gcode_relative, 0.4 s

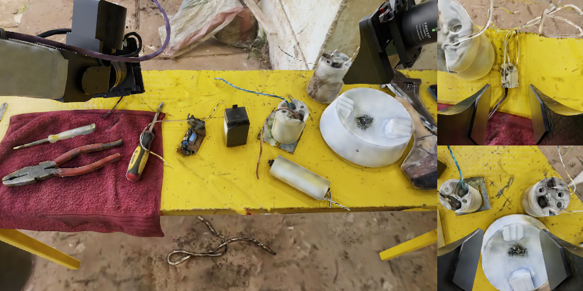R 408 -253 150, 47 53 -71, 75 -67 -1, 71. L 477 189 45, 79 10 -61, 13 -99 0, 47. Camera 37 17 479, 54 -5 -84, -5 -100 3

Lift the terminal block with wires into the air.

T1 G91 G1 X0.0 Y0.0 Z0.0 A0.0 B0.0 C0.0 S71.4
T2 G91 G1 X-4.2 Y0.1 Z-13.9 A0.5 B0.6 C0.2 S46.1
